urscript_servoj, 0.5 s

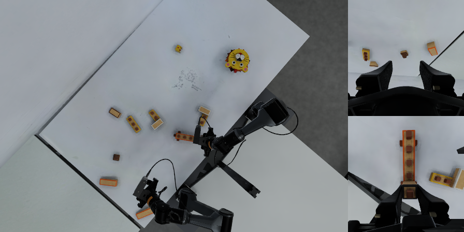R joints 76 93 -58 -18 49 57, 123 11 67, 20 14 -97, 53 -85 -1, 33. L joints 30 48 -41 -17 53 28, 216 366 170, 56 9 -82, -17 98 -1, 54. Camera 284 52 1340, 3 -3 -100, -75 -66 0
servoj([1.3267, 1.6297, -1.0172, -0.3165, 0.8561, 0.9910]) # right
rq_move(172) # right
servoj([0.5276, 0.8444, -0.7168, -0.3008, 0.9273, 0.4887]) # left
rq_move(117) # left

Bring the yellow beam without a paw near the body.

servoj([1.3316, 1.5784, -1.0759, -0.2923, 0.9668, 0.9604]) # right
rq_move(131) # right
servoj([0.3158, 1.1538, -0.9804, -0.2041, 0.9544, 0.3443]) # left
rq_move(116) # left
